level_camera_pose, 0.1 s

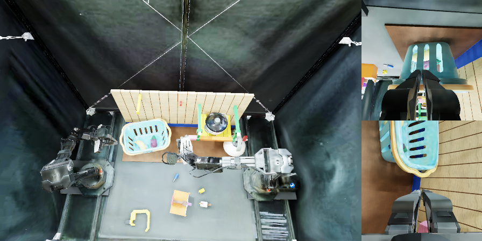R 13 1042 388, -45 57 69, -9 -80 60, 0. L -341 1115 402, 76 65 2, -3 1 100, 0. Camera 1228, 2 90 44, 100 -2 0
R503760347455557569491420560000 L415779350576565502497501600000

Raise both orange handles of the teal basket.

R503766353454549574488414549000 L415779350576565502497500600000
